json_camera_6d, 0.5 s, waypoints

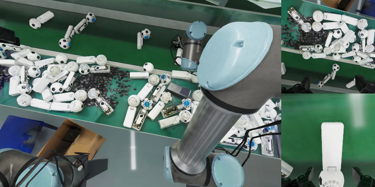R 253 -274 886, 8 -7 99, -97 -22 6, 77. L -386 -142 402, -4 -10 99, -100 4 -4, 88. Camera 760, 3 -39 -92
{"right": {"position": [0.253, -0.274, 0.886], "rotation": [-0.215, 0.973, 0.089, -0.973, -0.221, 0.063], "gripper": 0.077}, "left": {"position": [-0.386, -0.142, 0.402], "rotation": [0.036, 0.994, 0.100, -0.998, 0.040, -0.040], "gripper": 0.088}}

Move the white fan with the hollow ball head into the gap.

{"right": {"position": [0.254, -0.261, 0.913], "rotation": [-0.215, 0.973, 0.088, -0.973, -0.221, 0.063], "gripper": 0.065}, "left": {"position": [-0.386, -0.142, 0.402], "rotation": [0.036, 0.994, 0.100, -0.998, 0.040, -0.040], "gripper": 0.088}}
